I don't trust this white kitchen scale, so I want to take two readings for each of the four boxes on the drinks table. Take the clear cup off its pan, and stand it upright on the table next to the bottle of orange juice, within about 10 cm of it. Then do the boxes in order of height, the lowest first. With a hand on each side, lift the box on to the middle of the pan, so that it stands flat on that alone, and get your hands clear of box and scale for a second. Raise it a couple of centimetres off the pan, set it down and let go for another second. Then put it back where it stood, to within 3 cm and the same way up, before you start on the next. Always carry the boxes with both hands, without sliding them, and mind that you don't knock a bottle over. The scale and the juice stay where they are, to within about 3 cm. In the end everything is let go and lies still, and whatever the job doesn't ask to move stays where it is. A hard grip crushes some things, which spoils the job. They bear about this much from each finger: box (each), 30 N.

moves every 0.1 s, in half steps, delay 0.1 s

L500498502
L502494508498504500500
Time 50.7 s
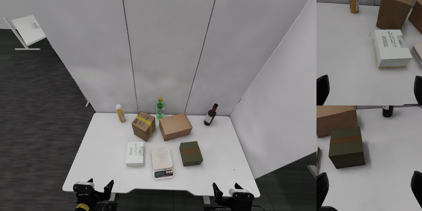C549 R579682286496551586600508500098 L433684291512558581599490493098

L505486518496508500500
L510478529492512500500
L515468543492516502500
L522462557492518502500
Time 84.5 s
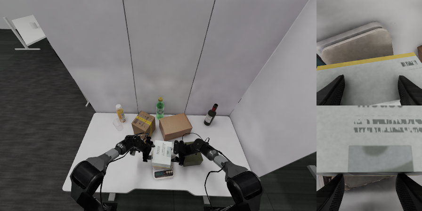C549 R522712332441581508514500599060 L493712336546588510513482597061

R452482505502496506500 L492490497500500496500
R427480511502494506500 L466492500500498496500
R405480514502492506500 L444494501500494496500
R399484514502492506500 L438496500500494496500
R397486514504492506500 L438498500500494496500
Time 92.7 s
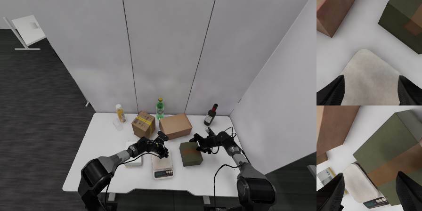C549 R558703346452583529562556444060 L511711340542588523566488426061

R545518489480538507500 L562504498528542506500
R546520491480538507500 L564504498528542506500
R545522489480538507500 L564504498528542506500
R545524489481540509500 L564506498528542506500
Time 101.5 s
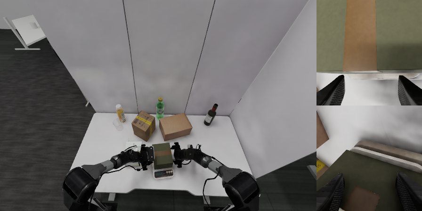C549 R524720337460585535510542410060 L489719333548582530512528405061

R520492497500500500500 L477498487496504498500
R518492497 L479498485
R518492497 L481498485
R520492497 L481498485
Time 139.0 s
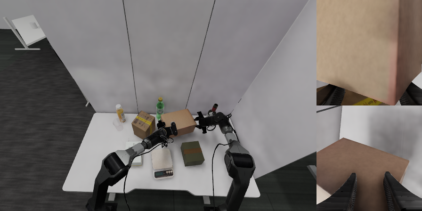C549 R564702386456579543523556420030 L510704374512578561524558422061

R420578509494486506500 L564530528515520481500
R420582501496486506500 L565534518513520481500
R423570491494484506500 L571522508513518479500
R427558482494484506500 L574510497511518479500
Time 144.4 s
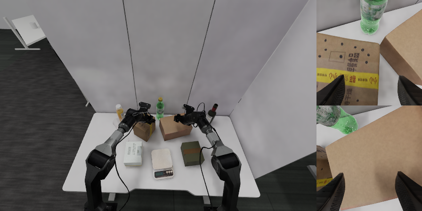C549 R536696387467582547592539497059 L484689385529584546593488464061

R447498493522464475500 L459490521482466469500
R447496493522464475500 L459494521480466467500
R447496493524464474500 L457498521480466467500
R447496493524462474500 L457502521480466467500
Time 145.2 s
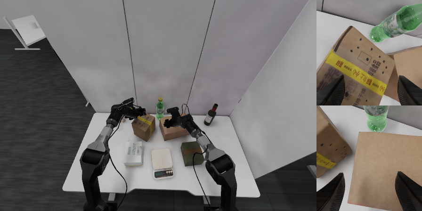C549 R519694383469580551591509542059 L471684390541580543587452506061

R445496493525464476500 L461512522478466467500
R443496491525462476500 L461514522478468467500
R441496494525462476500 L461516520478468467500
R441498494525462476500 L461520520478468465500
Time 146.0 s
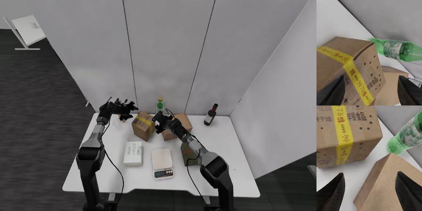C549 R502692378467576556565475572059 L460685396553572545556430544061

R470502502513484491500 L482524507485486485500
R474502504512486493500 L484524505487488487500
R474502504510488493500 L486526505487490487500
R472502504512486493500 L486526505487490487500
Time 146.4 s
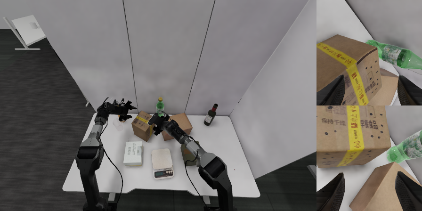C549 R499692378467575558556466576059 L458686397556569545546429552061

R472502502512486493500 L484528505487488487500
R472504500510486493500 L482528505487488489500
R474504502510486493500 L484528505487490489500
R480504503508490496500 L486526505492492493500
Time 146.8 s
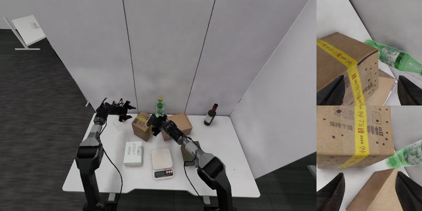C549 R496691377466574558549461578059 L457687398558568545539428558061

R486504503506494498500 L490524503494494494500
R488504505 L492522500494496496500
R488504505 L490518503
R488504505 L490516505
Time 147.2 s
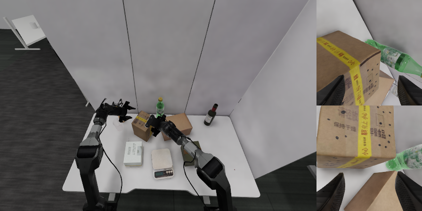C549 R495691377466574559546458578059 L457688398559567545536429560061

R488504505 L492514504
R490504505 L494512502
R494502502 L498506502
hold
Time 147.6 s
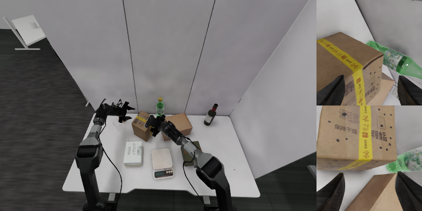C549 R494692377465573559545458578059 L456689398559568544535429561061

hold
hold
hold
R496522500 L500526504500502502500
R490542499500504502500 L498554506500504502500
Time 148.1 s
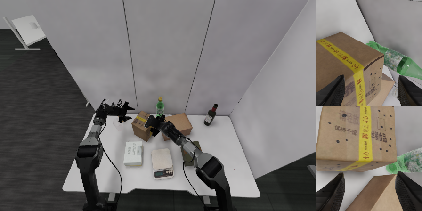C549 R493692378465572560545457578059 L456690398559568544535429562061

R490562499 L498574506
R494576498 L498584502
R492578502 L502582500
R488574507 L506578498
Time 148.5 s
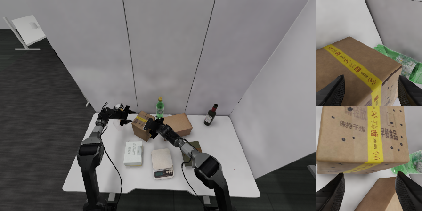C549 R492700378465571561547457577059 L456702399559568543536430562061

R483556509 L514558493
R479542511 L521540491
R481522509 L527518488
R481504509 L533504486502506500500
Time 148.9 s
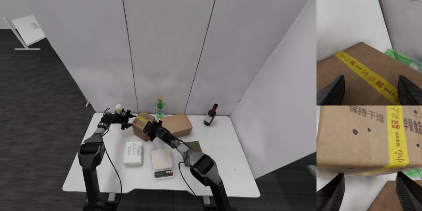C549 R489710379466572560547458578059 L456712398558568544535430563061

R482494505502500502500 L535498482500510498500
R484490501502498504500 L539492480500512496500
R478484497504496506500 L550490471496516494500
R470480496505494510500 L564492462494520492500
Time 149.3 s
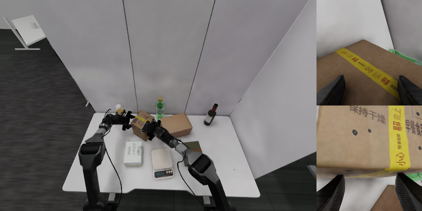C549 R487710381466572561547457577059 L457713398558568544535430562061

R462474494507494512500 L575490453491524491500
R456468495509492513500 L585490445489528491500
R456448495511492515500 L583474447491526491500
R456428497513492515500 L581458451491526491500
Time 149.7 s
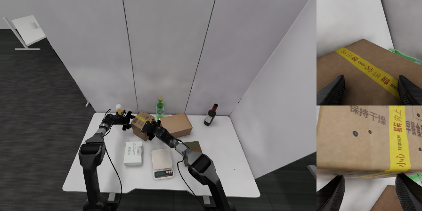C549 R487710381466572561546457577059 L458713397558568544535430562061

R458410495511494515500 L581438451491526491500
R458392495511494517500 L579420451493524490500
R457382493511494517500 L577408451493524490500
R457378491511494517500 L575404453493522490500
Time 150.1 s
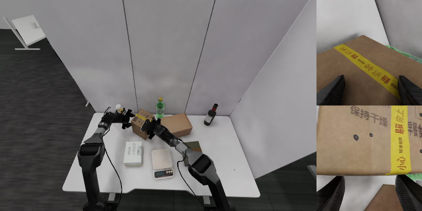C549 R488705381467573560545456578059 L458706397559568544536429561061

R457400489509494517500 L575430453491522491500
R455422489509494519500 L575456453489522491500
R455442489509494519500 L575476453490522493500
R455448489509494519500 L575482453490522493500
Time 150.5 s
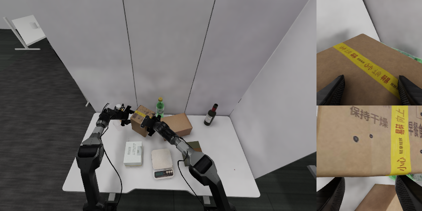C549 R488698382467572561545455577059 L458698397559568545536429560061

R455448489509492519500 L575484455491522491500
R455448489509492519500 L573482455491522491500
R455448491511494519500 L575482455491522491500
R455448491511494519500 L573482455492522493500
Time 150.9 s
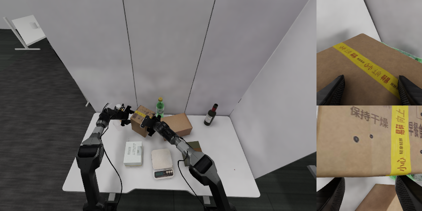C549 R488698381467573560545456578059 L458698397559568544536429561061

R453448489511494519500 L573482455492522493500
R456426475509496519500 L575462443491522491500
R459406460509496519500 L576440429491524491500
R462400442509498519500 L577432411492528493500
R463404428509500519500 L578436397492530493500
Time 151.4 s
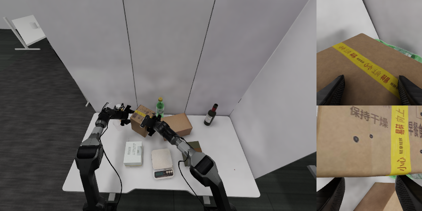C549 R488693379467573561546456577059 L459694395559567544536429560061

R465420420507502518500 L577454389490530493500
R467432416507504518500 L577466385490532493500
R471444416507504518500 L579476385490532493500
R473450418507504520500 L581480383490532493500
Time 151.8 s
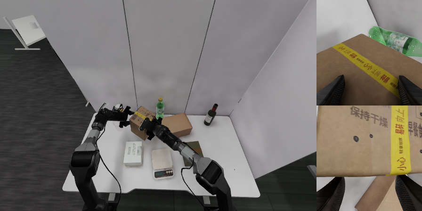C549 R489687368470573562550456575059 L460687385561568541539429558061

R481454419507502520500 L587486382489532491500
R487458421507502520500 L589488382489530491500
R493462426509500517500 L595492384489528491500
R498464430509498517500 L597494386489526491500
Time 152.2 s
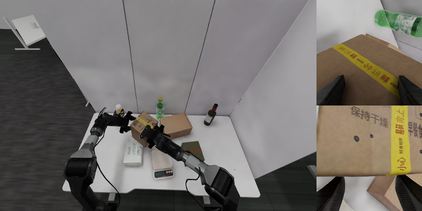C549 R493686354474573563554457573059 L465686373563568537543430557061

R504468436509494519500 L599498390489524491500
R508470437509492519500 L601502390489522491500
R511470443509490519500 L602502392491518491500
R511470445509490519500 L600502394492516493500
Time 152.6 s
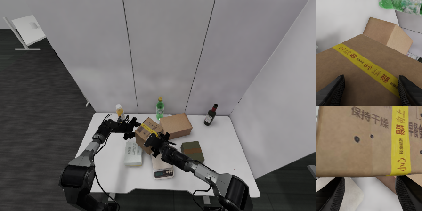C549 R500687343476574563555457571059 L473688362564568535545430556061

R509470447509488521500 L596502396490514493500
R509470447509488521500 L594504398490514493500
R507474445509486521500 L590508396490512495500
R505478446509486521500 L588512396490512495500
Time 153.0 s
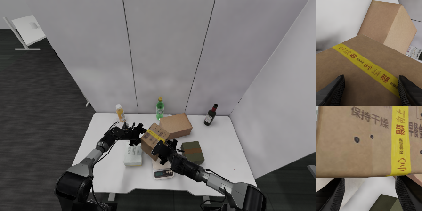C549 R510688334477574563555456572059 L483689353564568536544429556061

R501486446507486522500 L582520399490512495500
R497492446507486522500 L578528399490512495500
R485508455507486522500 L568542408490514495500
R478522465507486522500 L561552416490516495500
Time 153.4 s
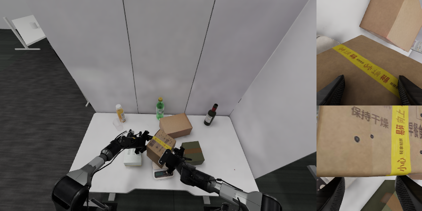C549 R518693324476574562554457572059 L491694344563568536543430556061

R465516480507488522500 L550546433492516493500
R457508491505488522500 L547538443492518493500
R456500495503490520500 L543530447490518493500
R454500497503490520500 L543526447490520493500
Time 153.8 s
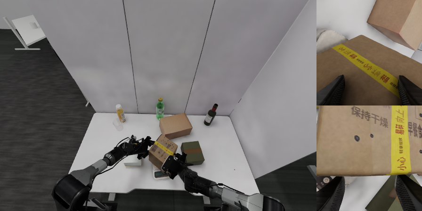C549 R521700321475573563554456572059 L493701340564567538542429556061

R456502497503490518500 L543522445488522493500
R458504497501490516500 L543520445488522493500
R468500496501492512500 L533514458490516495500
R480504495498496508500 L524510468492512497500
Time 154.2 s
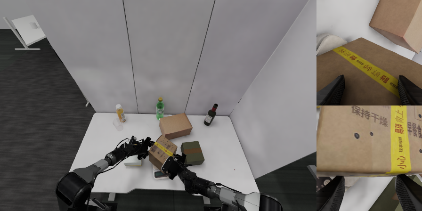C549 R520702322473572564554456572059 L493704342563567539542428556061

R494504492496498504500 L513504481494508498500
R503506492496500500500 L503500490496504500500
R503504492 L503500490
R511504489 L496498496496504500500
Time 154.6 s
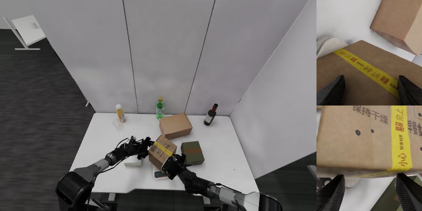C549 R520703321473572564555457572059 L492705342562567540541429557061

R519502487498498500500 L490496501498504498500
R523502485 L486496505498502498500
R525506486498498498500 L486494507
R525508488 L486494507
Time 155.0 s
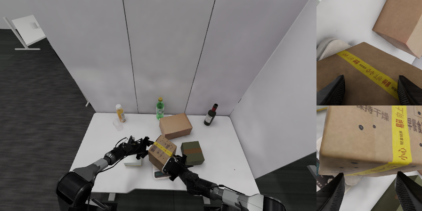C549 R521702320470572563554458573059 L490705343562568539540430559061

R525508490498498496500 L488492507502504500500
R526506492 L490492507
R526506492 L492492506
R524508495 L494492504504504500500
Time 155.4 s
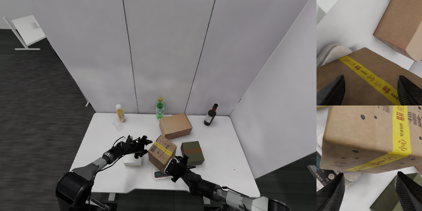C549 R522702318469572562552458574059 L487705344561568540539430560061

R520508497 L498492502
R516508497 L502492500
R514508497 L504492498
R514508499 L506494498
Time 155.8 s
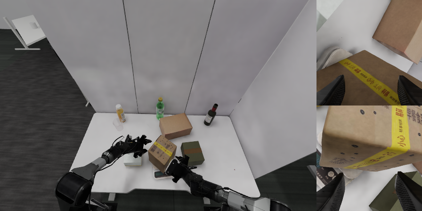C549 R523702318469572562552458574059 L486705345561568540539430559061

R514508499 L506494498
R512506499 L504492498
R508504500 L504494498
R506502500 L504494498
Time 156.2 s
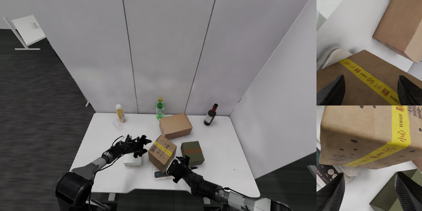C549 R524702318470572562552458574059 L486705345561568540539430559061

R504502502 L502494500
R504500502 L502494502
L500496500
hold
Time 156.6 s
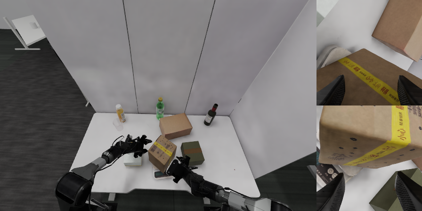C549 R525702318470573562552458574059 L486704345562568540540429558061

hold
hold
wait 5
R479498515500506500500 L526500492498508500500
R460498529500514500500 L551498483498516500500
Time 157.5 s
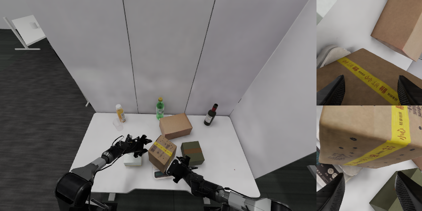C549 R525702318470573562552458574059 L486704345562567540540429558061

R458496529502512502500 L553498481498514500500
R465496520502506502500 L541506479496510500500
R477494511 L527510482494506500500
R478492505502498502500 L521510483494508500500
